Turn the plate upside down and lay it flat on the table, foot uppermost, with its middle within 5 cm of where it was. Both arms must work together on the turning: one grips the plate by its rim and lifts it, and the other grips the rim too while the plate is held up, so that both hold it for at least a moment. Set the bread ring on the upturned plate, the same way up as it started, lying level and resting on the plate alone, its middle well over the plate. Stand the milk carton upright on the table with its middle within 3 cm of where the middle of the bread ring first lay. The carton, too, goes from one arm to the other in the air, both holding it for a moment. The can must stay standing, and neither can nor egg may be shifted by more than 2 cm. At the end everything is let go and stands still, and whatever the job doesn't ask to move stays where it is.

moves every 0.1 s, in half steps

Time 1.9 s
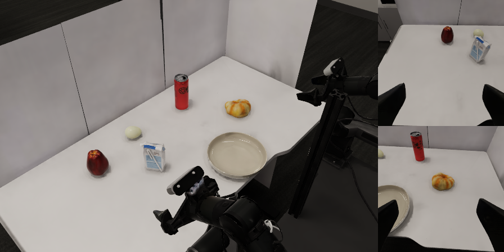C542 R596667479432547556564500577101 L491668371441556557569498573100

R489514495490496491460
R476528490482490482460
R456552480464480468460
R442566472450474459466
R433570467436472462479
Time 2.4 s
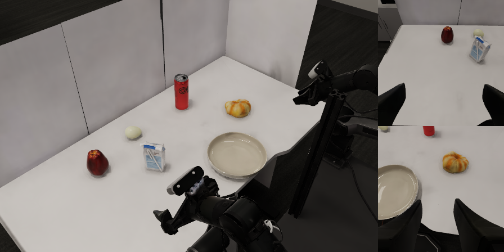C542 R589676476438570536556507583037 L491668371441556557569498573100

R429566466430472468492
R430558470428476482500
R429548478430480491500
R441532486444486499500
R456520493460492502500
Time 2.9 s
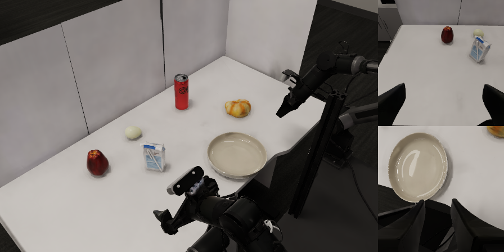C542 R576688471446584491548539579033 L491668371441556557569498573100

R473508498478496504500
R485500500491498503500
R494496500
R496496501
R496496501
R496496499
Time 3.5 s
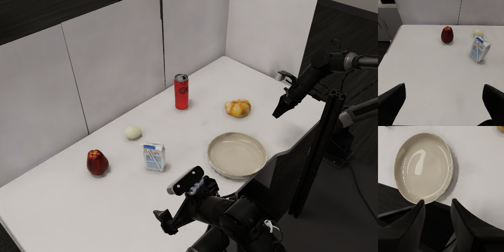C542 R574689471445582486546544577033 L491668371441556557569498573100

hold
hold
hold
hold
hold
R493520502492510491500
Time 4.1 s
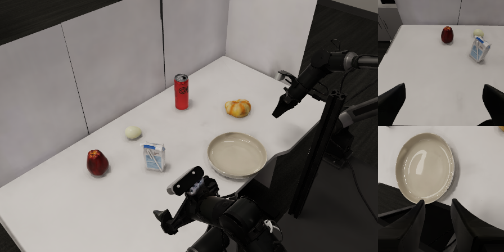C542 R574689471446582484546545576033 L491668371441556557569498573100

R487538502484520483500
R476574497476538470500
R468604494476552457500
R468616488480554456500
R472616483487550460500
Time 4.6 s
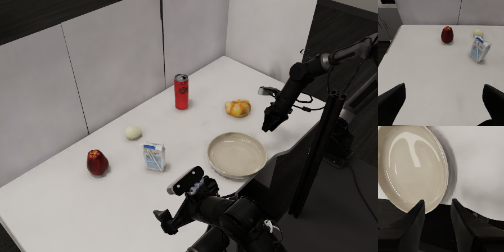C542 R568706468463591480574542552033 L491668371441556557569498573100

R474600484494534473500
R474588484496524484500
R480570490500514492500
R489560495505508497500
R498542499507504498500
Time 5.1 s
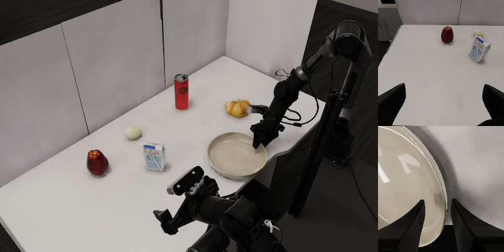C542 R562722465469593481585536540033 L491668371441556557569498573100

R504530501507500498500
R508518502505500497500
R510510501505498497500
R510506501
R511506499
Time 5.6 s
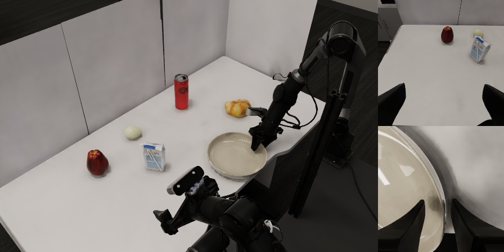C542 R562724465469593483585535539033 L491668371441556557569498573100

R511506499
R511506499
R509504499
R504502499
hold
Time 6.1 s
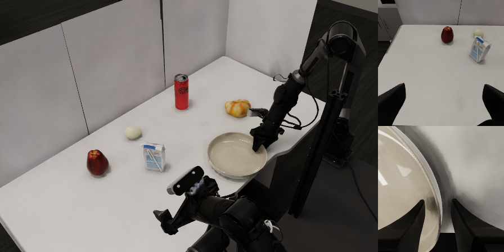C542 R563725465470594484585534540033 L491668371441556557569498573100

hold
hold
R500500500500500500468 L500500500500500500460
R500500500500500500468 L500500500500500500460
R500500500500500500483 L500500500500500500464
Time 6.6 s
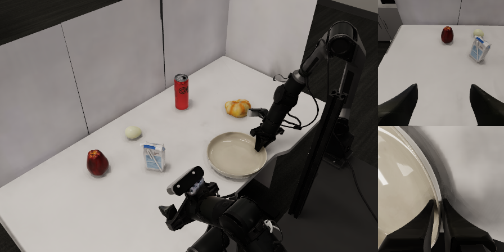C542 R563725465470594484585534541009 L491668371441556557569498573066

R502500501501500498491 L500500500500500500483
R501500502500502500492 L500500500500500500494
R499500502498502499492
hold
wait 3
R494484498498500501492 L478484504502494507500
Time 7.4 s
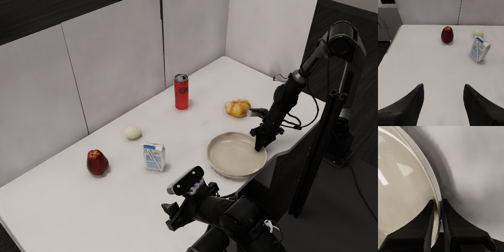C542 R563724465470594484585534541009 L491668371441556557569498573050

R490468493497498503492 L454468507503488511500
R489448501501500504492 L417436518507482525500
R489434509506498506492 L391410529512476535500
R479440533522496511493 L385392553516484545500
R468448555533494516493 L388384570514494548500
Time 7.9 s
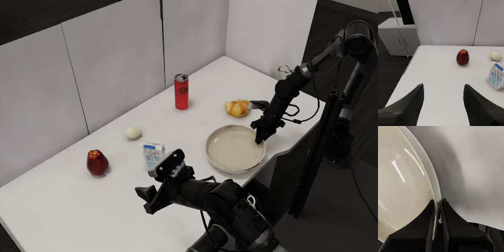C542 R562716467469594488584533543007 L473655376425542551559508580050

R449456572546488527494 L406392597514508548500
R429458583554484535494 L421400616513520546500
R414448582560482542494 L451422640513536540500
R407440578561478546494 L475440656510548535500
R406430567561476546494 L508472666508560523500
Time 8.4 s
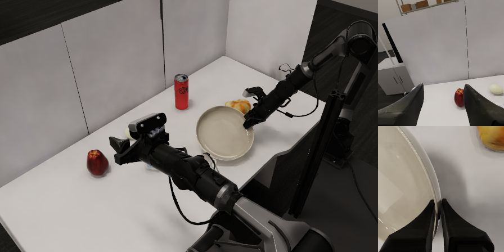C542 R551710483450585516572530562007 L460641401428519567570520569050

R405422557561474548494 L522490653508560515500
R429438535541482536494 L527500611505550506500
R430428523541482538494 L549522607501556496500
R428418518544478541494 L567544615495566488500
R419398511552472549494 L587568612492576479500
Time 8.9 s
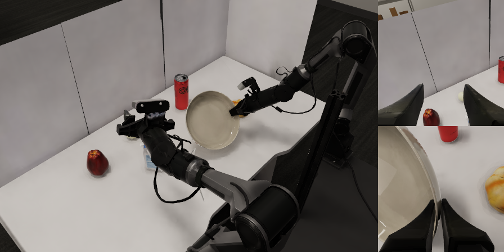C542 R538700490429563531556525579007 L467647426461519590591522535050

R418388502553470554494 L604580603490580470500
R426384488550470555494 L614586577486578462500
R436384476546472554494 L615584554485574460500
R453402475536478545494 L593562531488556465500
R468422475527482534494 L571544515489542474500
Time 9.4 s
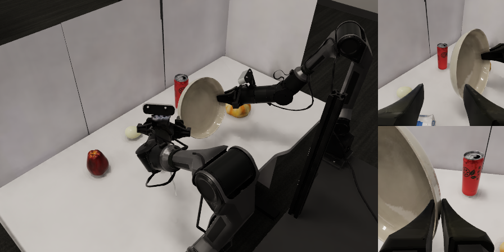C542 R526683489409530530535514593007 L487664439512532594599499487050

R480448483516488522494 L539520508495522484500
R489464488510494514494 L521506506499512491500
R492472491505496510494 L511498505501504496500
R494476494505498510494 L507496504
R493476496503498509494 L507498504
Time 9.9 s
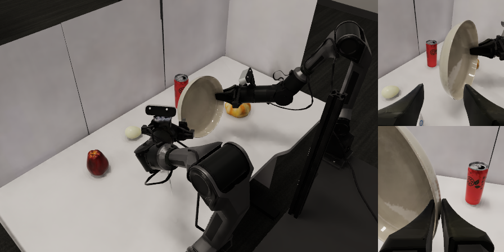C542 R524681488407525528532512594007 L490666439520533592598495481050

R494476494503498509494 L505498504
R495480496504498507494 L503498503
R497482497503498505494 L501498502
R498486499
R498490499
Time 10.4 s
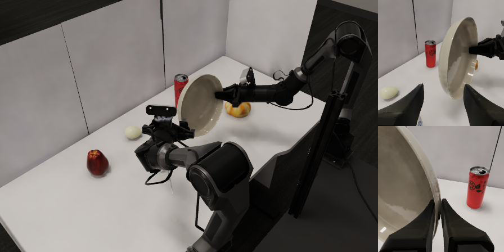C542 R524679487406522528531512594007 L491666440521532592598494480050

R498494499
R498496501
R498496501
hold
hold
hold
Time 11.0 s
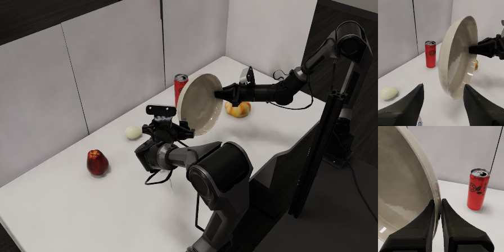C542 R523678487406521527530511595007 L491666440521532592598494480050

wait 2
L503506518499502498500
L506510533
L512520558499502496500
L511526574501500496500
L509530580
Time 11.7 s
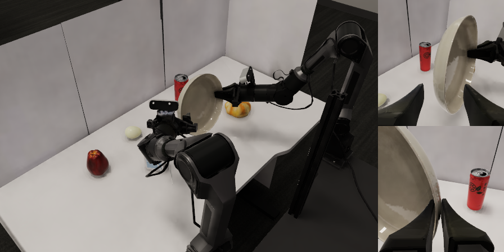C542 R523678487406521527530511595007 L494668448525531592597490477050

L508528578500498500500
L507526567
L507522559
L504518541
L500512527
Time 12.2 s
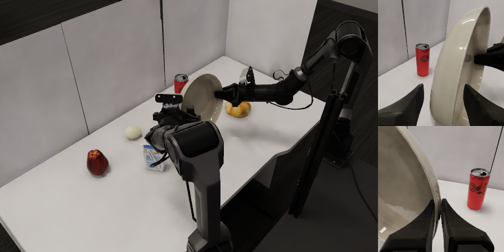C542 R523678487406521527530511595007 L497673462526530592597488477050

L496508513
L494506505
L496504501
L496504501
L494504500
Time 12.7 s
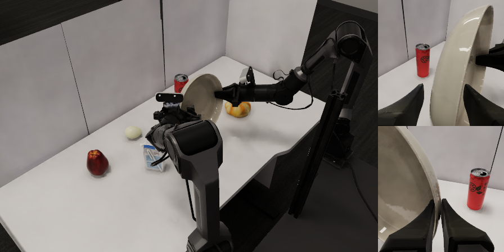C542 R523678487406521527530511595007 L497674464525530592597489477050

L494504500
L496504499
hold
hold
hold
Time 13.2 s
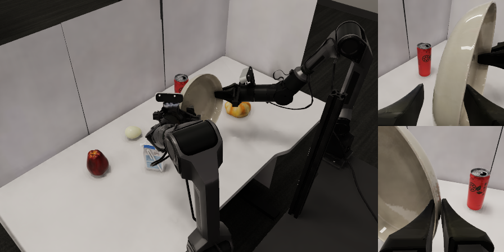C542 R523678487406521527530511595007 L496674464524531592597490478050

hold
L499500498500500500460
L497500497500500500460
L499500498500500500465
L497500497498500499482
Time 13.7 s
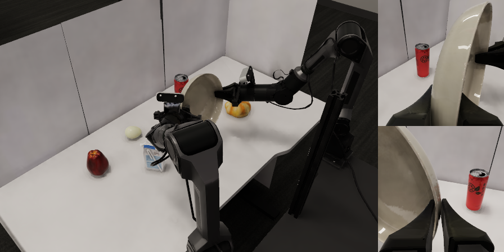C542 R524678488406521528530511595007 L497674464526531592597490476018

L492500498498498499483
L490500497498496499483
L494500498500498500483
L494500498
L494500498
L494500498
L496500499
L496500499
L496502499
L496500501
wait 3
R516496495500500500534
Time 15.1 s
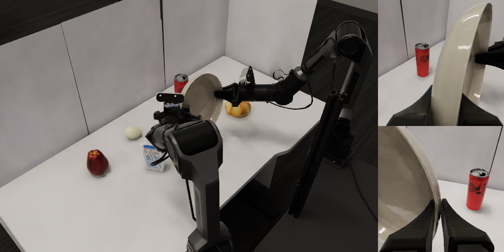C542 R524678487406521527530511595012 L497674463525531592597490477017

R533494489500500500534
R564492509501508498524
R586500535503518497505 L516494501
R596506582504534495500 L525494501505508506490
R597512620503546490500 L529494502507510512490
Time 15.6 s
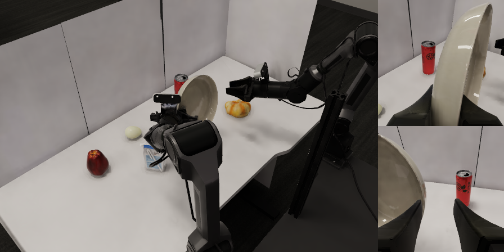C542 R536674493409518536539512591039 L494675463522532592598492480017

R605512637503554490500 L539498504511514531490
R612516639501556490500 L545500503516516545490
R591536612499542477500 L552502501517518555490
R565552583494528465500 L552502501517518560490
R513582533489500440500 L554502500519518562490
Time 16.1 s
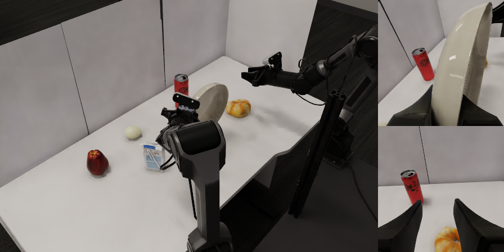C542 R552676515425526561565509576039 L503677464522531592592525469017

R473598498486478424500 L557502499520518563490
R466610475484464407500 L559502497520518563490
R474616461486458402500 L560502495520518563490
R500604460490456396500 L562504494520518563490
R517592464494458396500 L565506493520520563490
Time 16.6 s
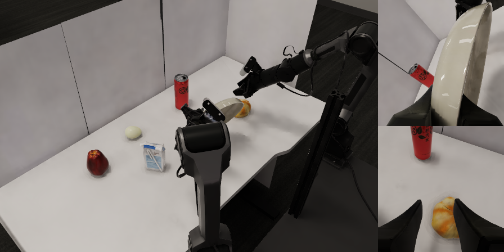C542 R545693510441570540543485589039 L514680463521530593567565464017

R540572472497460394500 L569508494520520563490
R558554482501464394500 L571510493521520561490
R569532492503470401500 L573514493523520561490
R572514497505472408500 L574518491523520561490
R562506502505480428500 L572522491522518559490
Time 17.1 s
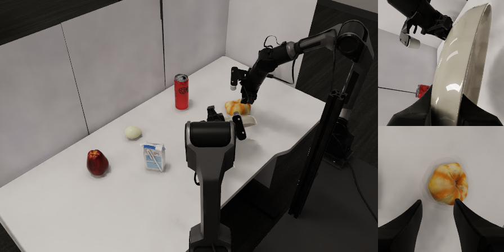C542 R552698506484593533508468595039 L528684462521528594527591467017

R553502504502486444500 L570524490522518557490
R538506505500492465500 L561528492520516550490
R528508504499494477500 L553530491519514541490
R522510503499496483500 L535530494513508527490
R520510504500496485500 L522528496509506513490
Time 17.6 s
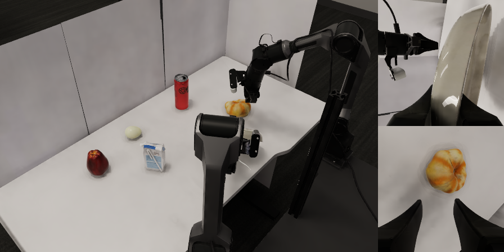C542 R555697506496594533500467594039 L538692460521527594496596474017

R518510503500496487500 L511518499507504504490
R518510503500498487500 L509510499506504502490
R516508503499498491500 L509506497
R510504503500498494500 L509504497
R506502502 L507504496
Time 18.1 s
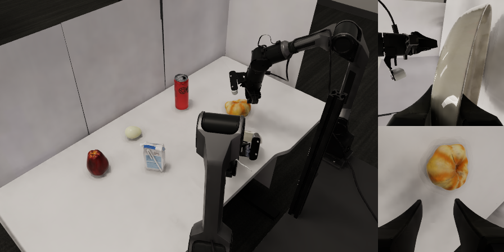C542 R557698506500594533496467594039 L538694460521525595495597476017

R504502501 L508502494
L510502495
L510504495
L507502496
L507502496
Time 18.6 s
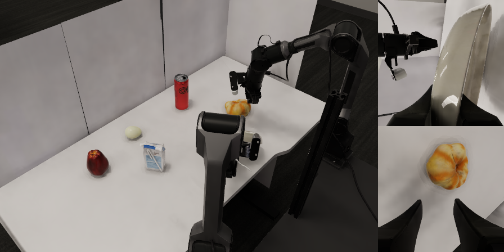C542 R557698507500594533496467594039 L538694460521524595494597477017

L505502497
L505502497
L504502499
hold
hold
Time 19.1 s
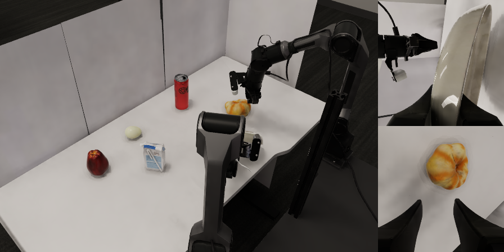C542 R557698507500594533496467594039 L539694460522524595494597477017

hold
hold
R502500501500502500538 L497506491496500501540
R502500501500500500538 L496512480491500501540
R500500500500500500523 L494520473487500502540
R500500500500500500505 L492518470484498504540
